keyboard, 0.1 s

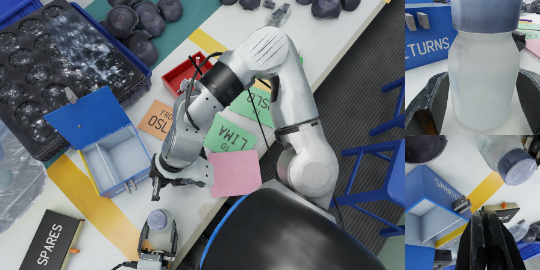R -94 540 65, -38 88 -28, -2 -31 -95, 0. L -100 652 -13, 9 2 100, 100 0 -9, 55. Camera 690, 0 95 31, 100 0 0

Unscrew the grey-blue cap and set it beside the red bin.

R> a7 s10 k1 e4 l2 L> x15
